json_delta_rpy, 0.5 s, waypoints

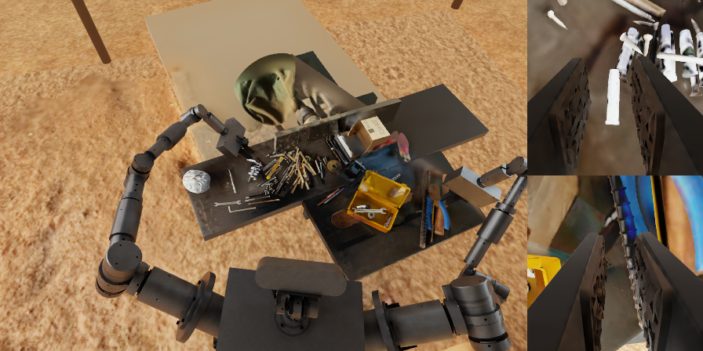R 485 -556 142, 11 24 -96, -39 -88 -27, 12. L 672 204 50, -5 -60 -80, -99 12 -3, 20. Camera -171 41 1240, 53 6 -85, 11 -99 0

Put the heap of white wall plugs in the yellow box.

{"right": {"position": {"x": 0.6, "y": -1.9, "z": 1.5}, "rotation": {"roll": -0.3, "pitch": -0.2, "yaw": -0.1}}, "left": {"position": {"x": 1.8, "y": 0.2, "z": -33.9}, "rotation": {"roll": 0.0, "pitch": 0.0, "yaw": -0.1}, "grip": 0.27}}
